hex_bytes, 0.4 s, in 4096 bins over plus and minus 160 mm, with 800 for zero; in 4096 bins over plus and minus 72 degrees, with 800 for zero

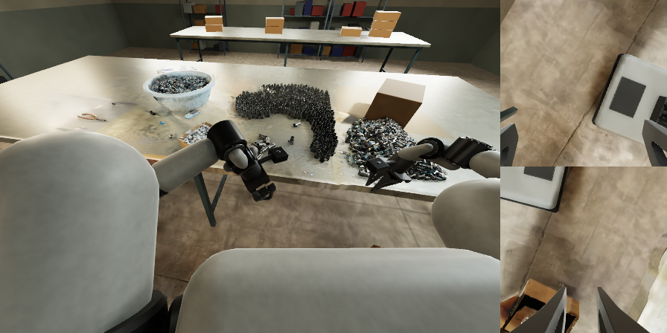R 419 478 373, -34 94 -8, -25 0 97, 22. L 38 438 342, 38 91 16, 39 0 -92, 89. Base. Camera 610, 0 71 70, 100 0 0

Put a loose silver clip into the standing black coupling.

800800800800800800BE48008008008008008000208FA7BB81C
